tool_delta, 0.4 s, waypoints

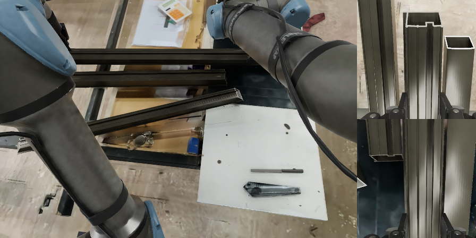R 203 677 593, 1 100 0, 5 0 100, 41. L -451 677 628, 0 100 1, 5 -1 100, 41. Camera 751, -6 89 46, 100 6 0

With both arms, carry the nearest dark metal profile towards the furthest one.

R500504508500500500485 L500500509500500500485
